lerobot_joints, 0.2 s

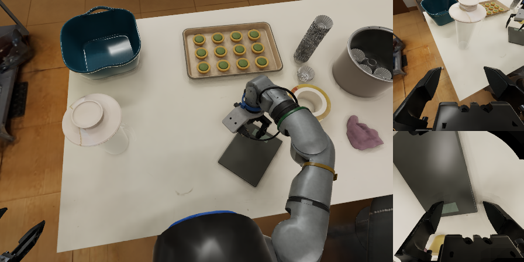R joints -82 -48 84 45 12 -13 85, 311 -203 20, -20 0 -98, 90 38 -19, 79. L joints 50 69 90 -5 -40 48 -85, 163 341 193, 71 -40 -58, -48 -88 2, 82. Camera 82 13 652, 37 -8 -92, -22 -98 0
{"right_j1.pos": -82.5, "right_j2.pos": -48.1, "right_j3.pos": 83.5, "right_j4.pos": 44.8, "right_j5.pos": 12.1, "right_j6.pos": -12.9, "right_j7.pos": 85.3, "right_grip.pos": 96, "left_j1.pos": 49.8, "left_j2.pos": 69.3, "left_j3.pos": 90.0, "left_j4.pos": -5.5, "left_j5.pos": -39.6, "left_j6.pos": 47.7, "left_j7.pos": -84.9, "left_grip.pos": 100}

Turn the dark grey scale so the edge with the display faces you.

{"right_j1.pos": -82.1, "right_j2.pos": -49.4, "right_j3.pos": 83.5, "right_j4.pos": 42.2, "right_j5.pos": 12.6, "right_j6.pos": -10.5, "right_j7.pos": 84.5, "right_grip.pos": 97, "left_j1.pos": 49.8, "left_j2.pos": 69.3, "left_j3.pos": 90.0, "left_j4.pos": -5.5, "left_j5.pos": -39.6, "left_j6.pos": 47.7, "left_j7.pos": -84.9, "left_grip.pos": 100}
